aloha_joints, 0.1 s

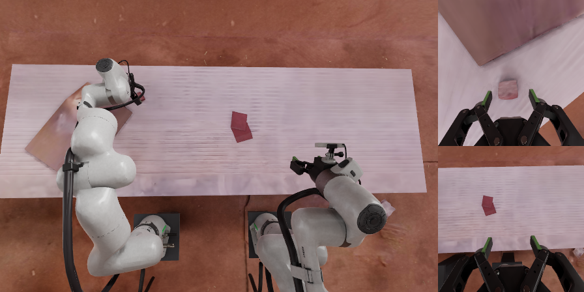R joints -3 -63 -7 -161 -4 126 -6, 344 -362 381, 46 -1 -89, 1 -100 2, 91. L joints 10 50 -1 -80 0 131 -112, 724 416 22, 1 0 -100, 85 53 1, 91. Camera 295 3 1132, 13 -5 -99, -1 -100 5
[0.167, 0.879, -0.012, -1.400, 0.008, 2.283, -1.949, 1.00, -0.054, -1.103, -0.124, -2.817, -0.068, 2.193, -0.097, 1.00]

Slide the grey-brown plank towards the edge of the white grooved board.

[0.172, 0.843, -0.010, -1.395, 0.006, 2.235, -1.948, 1.00, -0.054, -1.103, -0.124, -2.817, -0.068, 2.193, -0.097, 1.00]
